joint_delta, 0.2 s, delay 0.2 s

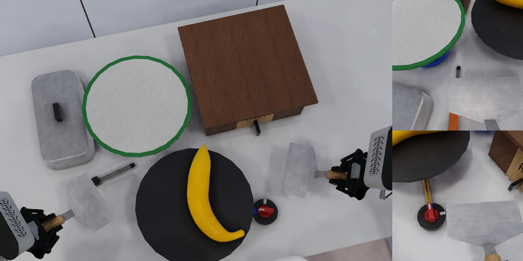R joints -8 84 -88 -102 -104 -75 118, 257 -288 117, 27 40 -87, 88 -48 5, 18. L joints -12 -53 131 104 86 34 -122, 299 245 138, 29 -43 -86, -93 -32 -16, 18. Camera 109 27 1024, 32 -8 -94, -25 -97 0

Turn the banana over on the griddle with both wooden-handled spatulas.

R460550534690587549305482 L548419499428448478587482
